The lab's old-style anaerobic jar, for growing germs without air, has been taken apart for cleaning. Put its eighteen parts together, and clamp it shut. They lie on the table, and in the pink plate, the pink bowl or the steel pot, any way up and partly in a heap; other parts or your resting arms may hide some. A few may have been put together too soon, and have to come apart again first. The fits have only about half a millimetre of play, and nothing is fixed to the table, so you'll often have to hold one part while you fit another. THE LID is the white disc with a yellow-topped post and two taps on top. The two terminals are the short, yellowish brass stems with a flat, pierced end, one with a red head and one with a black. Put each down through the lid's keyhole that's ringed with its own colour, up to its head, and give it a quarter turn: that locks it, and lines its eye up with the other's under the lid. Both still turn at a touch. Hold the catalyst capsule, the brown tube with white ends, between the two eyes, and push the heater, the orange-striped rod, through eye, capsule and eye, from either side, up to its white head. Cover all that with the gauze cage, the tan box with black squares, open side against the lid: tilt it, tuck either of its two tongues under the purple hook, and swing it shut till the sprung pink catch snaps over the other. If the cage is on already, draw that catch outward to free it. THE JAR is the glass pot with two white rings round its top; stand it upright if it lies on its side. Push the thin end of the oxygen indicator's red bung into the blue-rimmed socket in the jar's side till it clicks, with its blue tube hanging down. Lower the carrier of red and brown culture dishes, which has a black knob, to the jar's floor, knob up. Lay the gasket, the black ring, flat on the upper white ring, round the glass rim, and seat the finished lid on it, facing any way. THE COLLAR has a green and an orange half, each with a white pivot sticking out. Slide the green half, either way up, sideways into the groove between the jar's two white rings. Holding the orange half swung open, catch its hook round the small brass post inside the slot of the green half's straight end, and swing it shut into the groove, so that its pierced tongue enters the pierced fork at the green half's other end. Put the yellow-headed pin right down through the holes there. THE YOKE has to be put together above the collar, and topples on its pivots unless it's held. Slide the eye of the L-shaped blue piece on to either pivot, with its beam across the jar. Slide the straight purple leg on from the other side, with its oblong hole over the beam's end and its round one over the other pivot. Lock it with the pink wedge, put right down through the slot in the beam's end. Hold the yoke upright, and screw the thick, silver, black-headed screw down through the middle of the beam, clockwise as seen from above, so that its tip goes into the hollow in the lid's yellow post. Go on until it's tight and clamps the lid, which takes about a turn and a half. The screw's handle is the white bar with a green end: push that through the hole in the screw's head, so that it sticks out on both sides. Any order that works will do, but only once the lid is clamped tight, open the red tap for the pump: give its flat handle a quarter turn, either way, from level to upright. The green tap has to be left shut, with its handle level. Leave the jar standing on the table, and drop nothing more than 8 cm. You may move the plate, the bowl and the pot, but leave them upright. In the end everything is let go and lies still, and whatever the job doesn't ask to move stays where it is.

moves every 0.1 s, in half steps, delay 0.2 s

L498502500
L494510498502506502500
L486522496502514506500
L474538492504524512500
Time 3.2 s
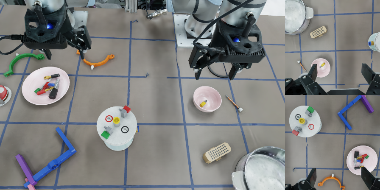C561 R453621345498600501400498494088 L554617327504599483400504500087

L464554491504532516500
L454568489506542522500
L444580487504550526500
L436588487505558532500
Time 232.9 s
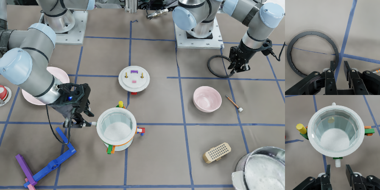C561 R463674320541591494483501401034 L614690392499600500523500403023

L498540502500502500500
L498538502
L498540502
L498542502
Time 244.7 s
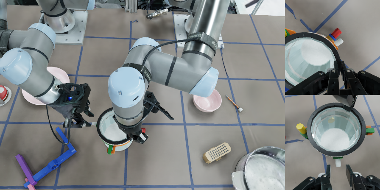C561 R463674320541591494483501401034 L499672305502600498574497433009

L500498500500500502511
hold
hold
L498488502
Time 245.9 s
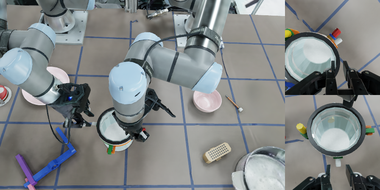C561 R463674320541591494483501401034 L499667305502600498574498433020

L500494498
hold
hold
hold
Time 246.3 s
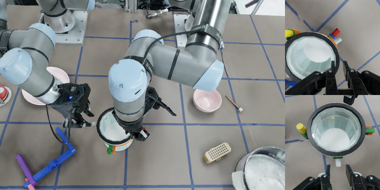C561 R463674320541591494483501401034 L499666305502600498574498433020

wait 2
L542508503506488498500
L646520516522460496500
L771528548544426491500
L749524546542430493500
L811522585554408493500
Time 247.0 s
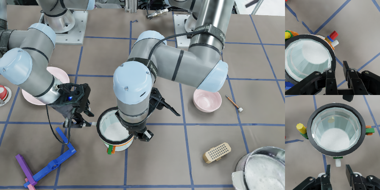C561 R463674320541591494483501401034 L505666305502600501578499437020

L731514574542430495500
L748510600548420495500
L708504597542430495500
L653502578532448497500
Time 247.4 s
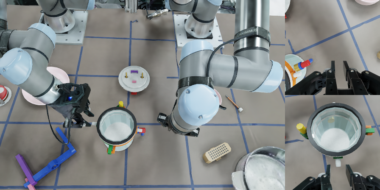C561 R463674320541591494483501401034 L539669312502598521594506467020

L599500554522466498500
L553500533512480500500
L524500518506490500500
L510500510
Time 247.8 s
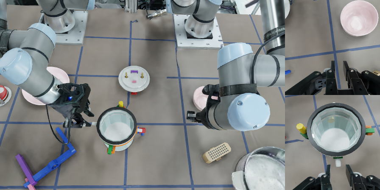C561 R463674320541591494483501401034 L559669322496594535599507491020

L504500506
hold
hold
hold
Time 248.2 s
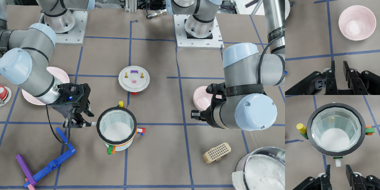C561 R463674320541591494483501401034 L562669323495593536600507494020

hold
L528510500504492500500
L606538506518472500500
L706574525536442499500
L694570525534446499500
L761592554546426501500
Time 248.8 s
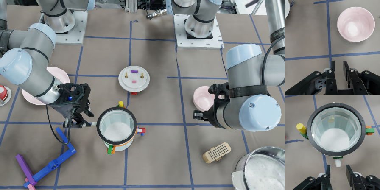C561 R463674320541591494483501401034 L566671324494592538600507499020

L701570547536442501500
L739582576546430505500
L679562563534446505500
L693566583538440507500
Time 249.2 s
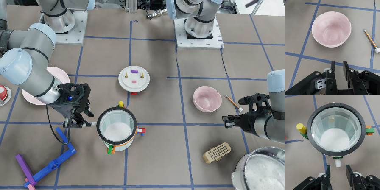C561 R463674320541591494483501401034 L593680328482585550596505526020

L663556577534448507500
L621542560526460506500
L579528541516474504500
L542516523510486502500
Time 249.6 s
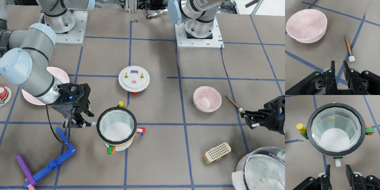C561 R463674320541591494483501401034 L616688337467576556587502549020

L522510512504494502500
L510506506
L506504502
L502504500
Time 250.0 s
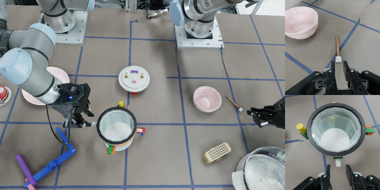C561 R463674320541591494483501401034 L623690341461572557583500556020

hold
hold
hold
hold
